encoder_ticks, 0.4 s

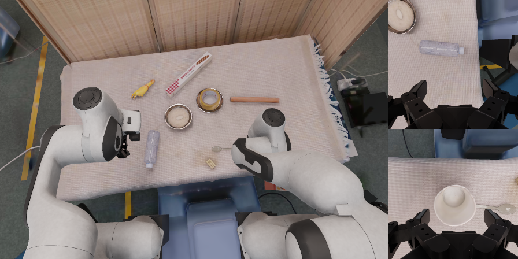R joints 6 -13 -4 -166 0 153 132, 342 -229 113, -1 2 -100, -9 100 2, 85. L joints 0 -40 1 -154 -1 112 46, 325 252 302, -4 -1 -100, -100 -1 4, 85. Camera 75 6 1138, 32 1 -95, -3 -100 -2
2122,1901,2004,158,2049,3785,3555,85,2049,1597,2055,295,2042,3328,2567,85

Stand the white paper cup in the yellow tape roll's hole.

2112,1888,2008,142,2026,3795,3574,85,2049,1597,2055,295,2042,3328,2567,85
